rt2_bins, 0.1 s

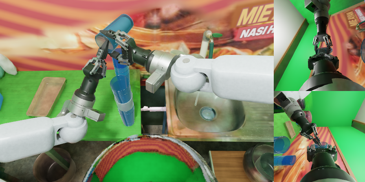R 510 151 481, 50 87 0, 2 -1 100, 72. L 502 140 479, 71 -41 57, 49 -29 -82, 5. Camera -7 -1 936, 57 7 -82, 3 -100 -6

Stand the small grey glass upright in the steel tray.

0 128 128 128 128 126 128 118 129 127 129 128 128 128 246
